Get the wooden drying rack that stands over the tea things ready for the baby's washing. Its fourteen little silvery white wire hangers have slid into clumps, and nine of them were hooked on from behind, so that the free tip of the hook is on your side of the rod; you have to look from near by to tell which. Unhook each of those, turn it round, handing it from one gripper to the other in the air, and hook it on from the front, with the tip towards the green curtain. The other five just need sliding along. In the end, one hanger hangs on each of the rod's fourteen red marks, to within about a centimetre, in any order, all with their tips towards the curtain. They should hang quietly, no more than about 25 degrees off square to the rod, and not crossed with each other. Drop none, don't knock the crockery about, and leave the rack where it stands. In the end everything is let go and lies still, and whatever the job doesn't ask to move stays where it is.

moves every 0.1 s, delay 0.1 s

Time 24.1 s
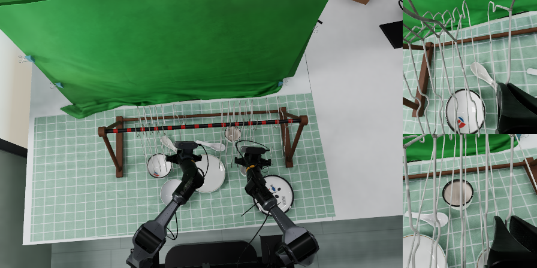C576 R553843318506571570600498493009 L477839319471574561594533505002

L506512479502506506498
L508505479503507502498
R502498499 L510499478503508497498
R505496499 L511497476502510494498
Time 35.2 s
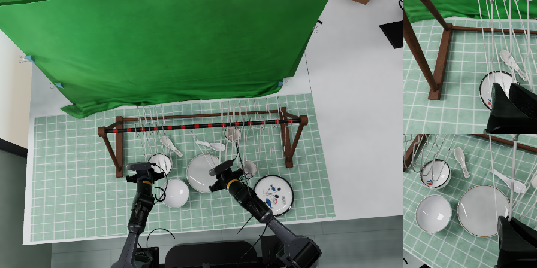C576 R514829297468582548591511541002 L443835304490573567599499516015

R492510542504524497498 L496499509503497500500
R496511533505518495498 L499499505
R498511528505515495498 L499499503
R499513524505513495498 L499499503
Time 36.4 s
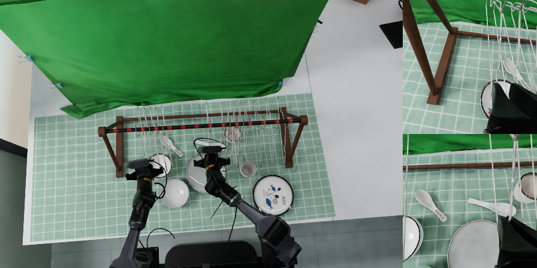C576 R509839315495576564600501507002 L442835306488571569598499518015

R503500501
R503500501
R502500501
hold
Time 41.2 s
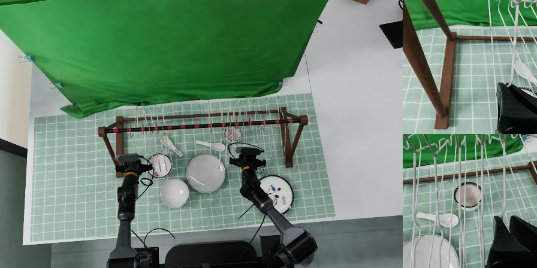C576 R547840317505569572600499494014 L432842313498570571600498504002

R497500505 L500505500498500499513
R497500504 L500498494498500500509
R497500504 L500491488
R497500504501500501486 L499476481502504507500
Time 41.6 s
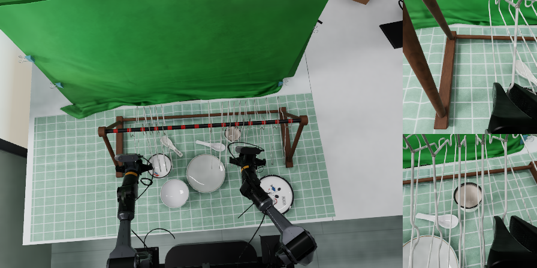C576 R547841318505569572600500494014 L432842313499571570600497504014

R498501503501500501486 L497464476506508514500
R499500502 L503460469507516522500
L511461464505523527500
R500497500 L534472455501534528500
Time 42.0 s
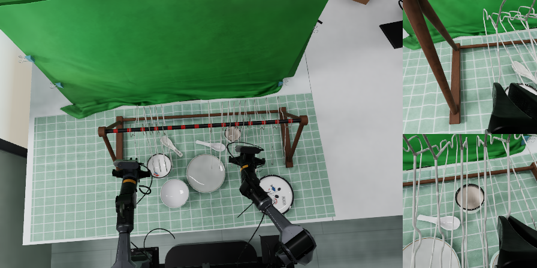C576 R546841319504568573600501494002 L432830306496564576599512495014

R500493500 L554482449497543527500
R501491500 L571494444495551522512
R501490499 L578501442494555518512
R503493498 L582503440497557513506
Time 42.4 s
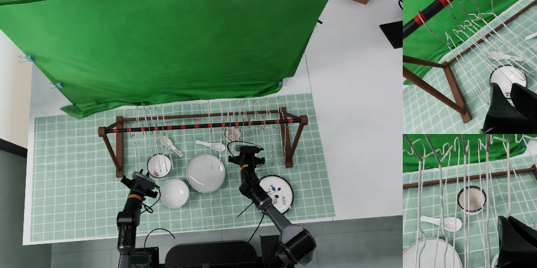C576 R545839319503568573600501495002 L451822289518566573574540446025

R503495498 L582503439500558509500
R503496497 L577502439503556505500
R503496498 L573500440504553501500
R503496498 L556499451504541499500
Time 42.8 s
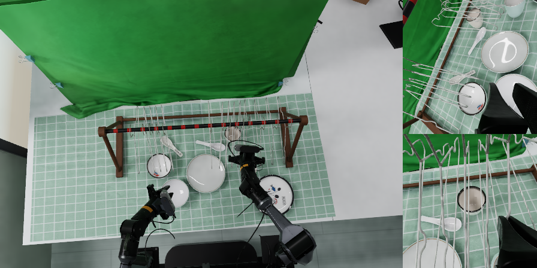C576 R545839319504568573600501494002 L475823271552567553526547416025

R503496498 L540498462502530498500
R502496498 L522499476500517498500
R502496499 L512500484499510499500
R501498499 L507501489498505499500
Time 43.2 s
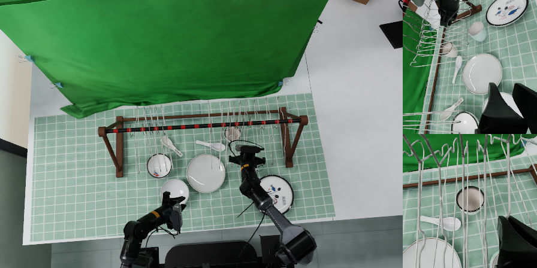C576 R546838319504568573600501494002 L484822264564564542507550414025

L505502491498504499500
L504502491498503499500
L504502491498503500500
L503502493498502500500
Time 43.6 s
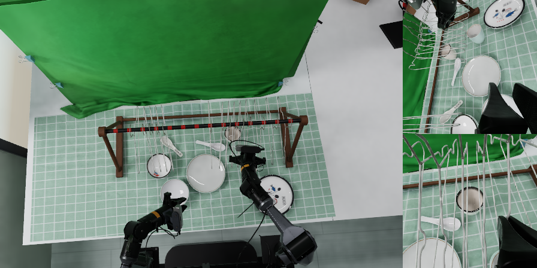C576 R546838319504568573600501494002 L485822263565564541505550413025

L502501495
L500501498
hold
hold
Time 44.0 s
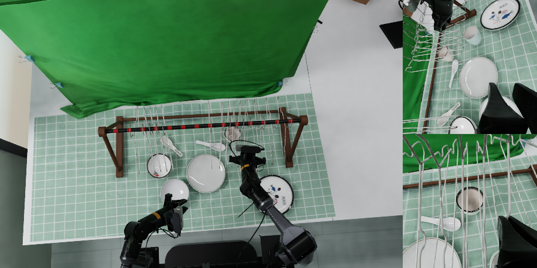C576 R546838319504568573600501494002 L485822261566564539504549413025

hold
hold
R501496503499500499498
R502492506498500498498
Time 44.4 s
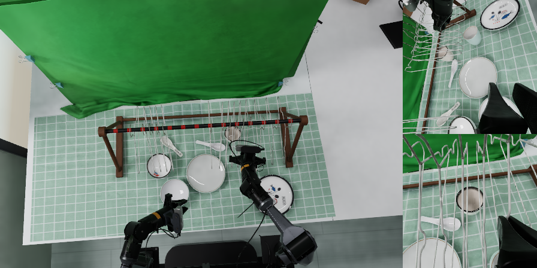C576 R546837319504568573600501494002 L485822261566564539505548413025

R504489512496500497498
R505490516495500495498
R507500517494499493498
R508509516493498491498
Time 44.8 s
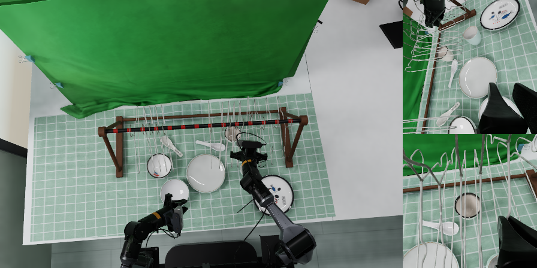C576 R548833322507570571600498493002 L485822261566564539505548413025

R509518511495497491498
R508523507496497492498
R507525501498496493498
R507526497500496493498
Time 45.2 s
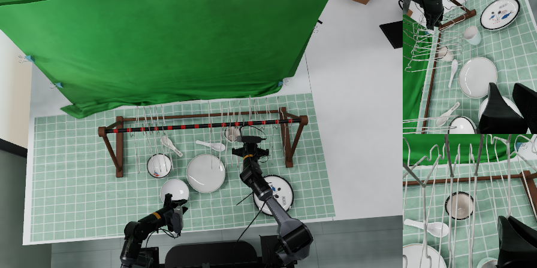C576 R551838325512573567599488496002 L485822261566564539505548413025

R506525493501495493498
R505521490502495495498
R503514486503495496498
R502509483504495497498
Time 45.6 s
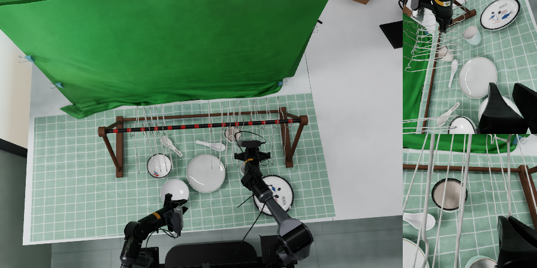C576 R555845321515572568598480499002 L485822261566564539505548413025

R499505481504495498498
R498502480504496499498
R497498478503496500498
R496496477503497501498
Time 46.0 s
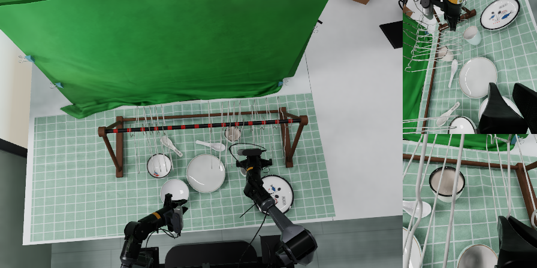C576 R556846315515569570597478502002 L485822261566564539505548413025

R495492475502497502498
R494490473502498503498
R495483465503497502498
R497478456503498502498
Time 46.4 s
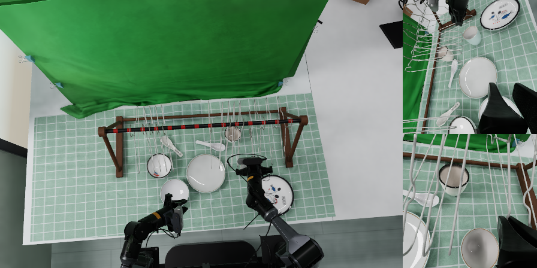C576 R554842307510567573598480505002 L485822261566564539505548413025

R502469444504496497498
R506462436505494494498
R516460438506488483498
R525460444507483473498
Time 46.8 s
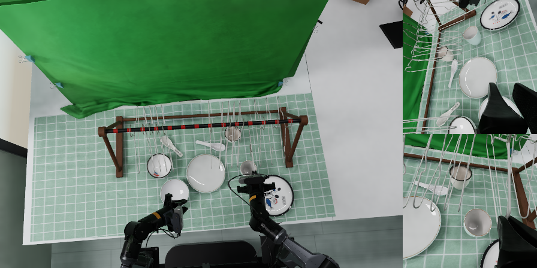C576 R554828286506561579596476511002 L485822261566564539505548413025

R523468458506477472498
R516474470505473474498
R499484477500466482498
R485493479495461487498
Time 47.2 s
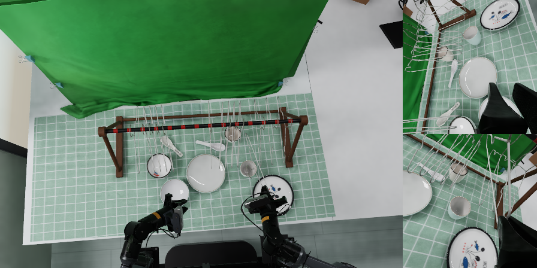C576 R561818275501555583583453530002 L485822261566564539505548413025

R471502480492458491498
R462503481492457495498
R457504484494458498498
R455504487496459499498
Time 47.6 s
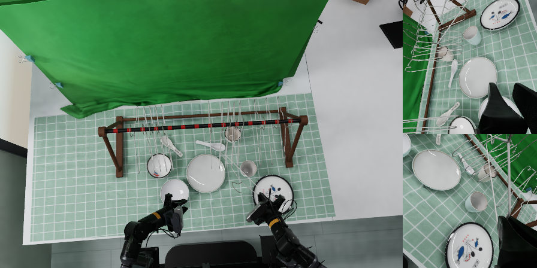C576 R555820268473566571556451567002 L485822261566564539505548413025

R453505491499460501498
R452505494502460502498
R452507498503462504498
R455508501504465504498
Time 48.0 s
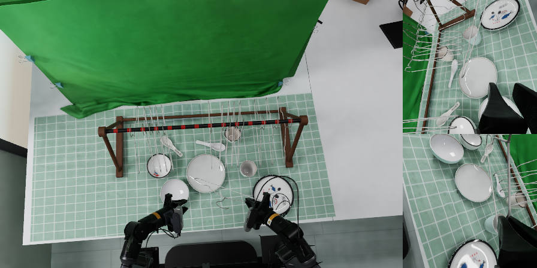C576 R542822264446568550520453586002 L485822261566564539505548413025

R465507503504474504498
R475507502503482504498
R485505502501490503498
R492504501499496502498
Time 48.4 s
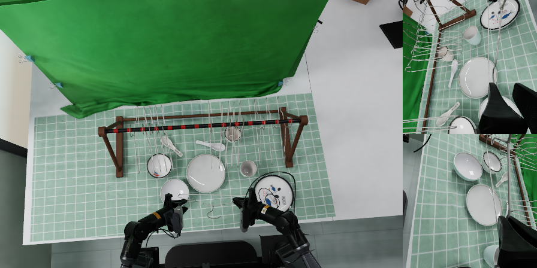C576 R531824265431564534495449586002 L485822261566564539505548413025

R496504501
R498505501
R498505501
R498504501
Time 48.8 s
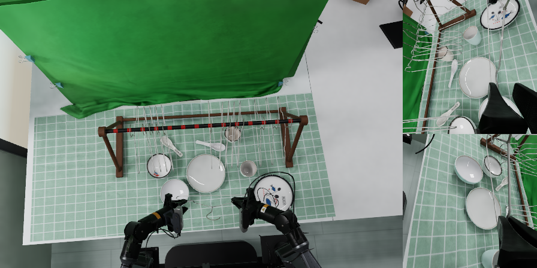C576 R531824265430563533495449586002 L485822261566564539505548413025

R498504500
R499502500
hold
hold
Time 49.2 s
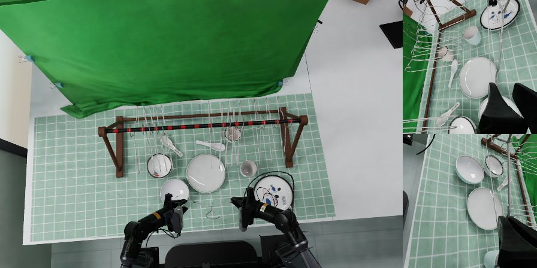C576 R530825265430564532495450587002 L485822261566564539505548413025

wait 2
L508507505
L516514510
L520518514
L519519516
